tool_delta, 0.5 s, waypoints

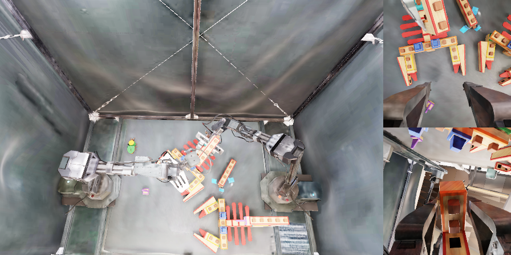R 57 1061 340, -58 47 -67, 81 28 -51, 30. L -28 942 230, 25 95 18, 55 2 -84, 46. Camera 1235, 2 90 43, 100 -2 0

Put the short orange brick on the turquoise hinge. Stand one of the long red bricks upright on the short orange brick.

R507508497487511454470 L477505534500499502501
